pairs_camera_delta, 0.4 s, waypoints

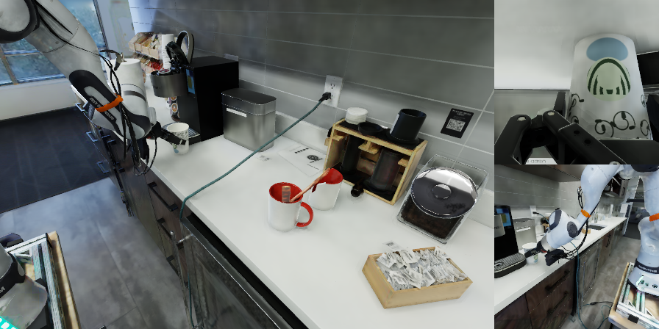R -285 -106 1041, 57 19 80, -71 -39 59, 81. Camera 527, 1 -84 -54

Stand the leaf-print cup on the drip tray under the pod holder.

position x=+2 y=+0 z=+0 rotation rx=-0.5 ry=-0.2 rz=-0.5 grip=+1
